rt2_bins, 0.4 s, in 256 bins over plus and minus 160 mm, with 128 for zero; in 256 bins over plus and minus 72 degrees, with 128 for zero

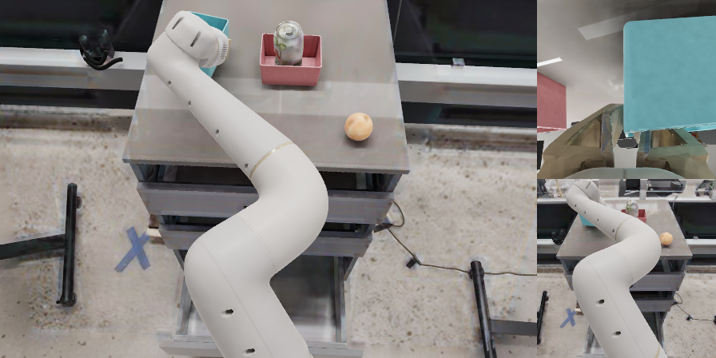R 927 104 919, 75 -16 -64, 27 96 9, 2. Camera 144 -20 1627, 51 1 -86, 2 -100 0

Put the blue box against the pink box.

0 128 128 130 128 128 128 255
